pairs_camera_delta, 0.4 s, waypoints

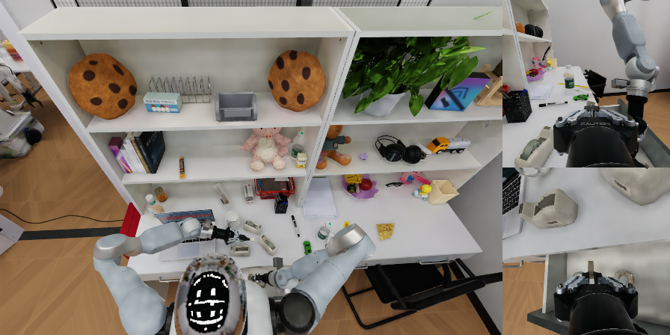R 9 597 1246, -52 37 77, 85 30 43, 11. L -13 365 1177, 96 24 16, -8 75 -65, 3. Camera 1288, 2 -66 -75

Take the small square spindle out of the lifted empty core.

R: position x=+0 y=+13 z=+16 rotation rx=-0.1 ry=+0.1 rz=-0.1 grip=-11 | L: position x=+0 y=+0 z=+0 grip=-3
